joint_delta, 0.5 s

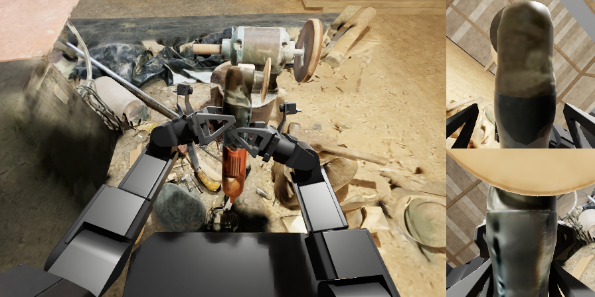R joints -5 1 5 -81 -74 52 51, 492 -9 552, 32 93 20, 75 -12 -65, 52. L joints 17 -9 -21 68 94 -58 -54, 514 4 571, 11 -95 30, -75 12 65, 100. Torso joints 240. Base. Camera 217 24 936, 50 0 -87, 0 -100 1

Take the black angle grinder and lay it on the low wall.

R500500499501500499500459 L503518502509477512508443 B500500500
